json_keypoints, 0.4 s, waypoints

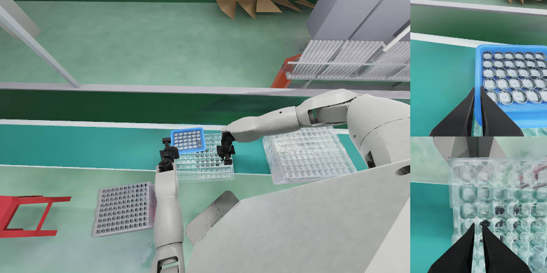R 330 -251 30, -28 20 -94, 59 81 0, 14. L 585 -33 62, 65 -40 -64, -52 -86 1, 11. Base. Head -38 63. Camera 185 10 900, 35 -27 -90, -62 -78 -1
{"right": {"points": [363.7, -275.7, 143.1, 320.1, -264.9, 30.5, 340.1, -237.4, 30.5]}, "left": {"points": [506.4, 15.3, 139.1, 576.9, -46.2, 62.4, 592.8, -19.9, 62.0]}, "base": [0.0, 0.0, 0.000], "head": [-0.660, 1.102]}

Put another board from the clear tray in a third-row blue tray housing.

{"right": {"points": [369.4, -275.2, 163.4, 326.8, -262.4, 50.6, 348.8, -235.2, 50.8]}, "left": {"points": [507.2, 15.9, 141.5, 579.4, -42.6, 64.8, 591.6, -22.5, 64.5]}}
